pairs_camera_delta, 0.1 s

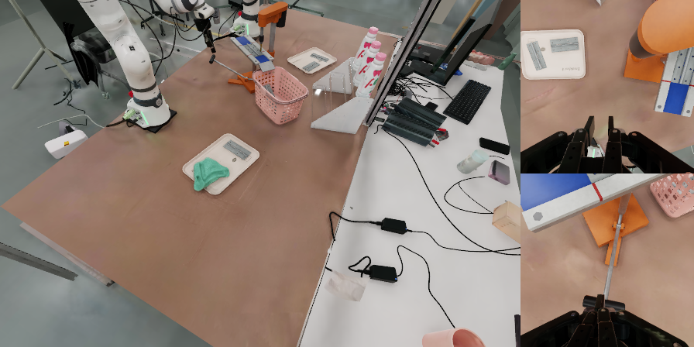R -257 -675 1300, 23 58 78, 9 79 -61, 0. L 88 -960 1257, -5 58 81, -76 51 -41, 23. Camera 858, 5 -58 -81

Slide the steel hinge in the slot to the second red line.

R: position x=+1 y=-1 z=+2 rotation rx=+0.1 ry=+0.1 rz=-0.3 grip=-1 | L: position x=+0 y=+0 z=+0 rotation rx=+0.1 ry=+0.1 rz=+0.0 grip=-1
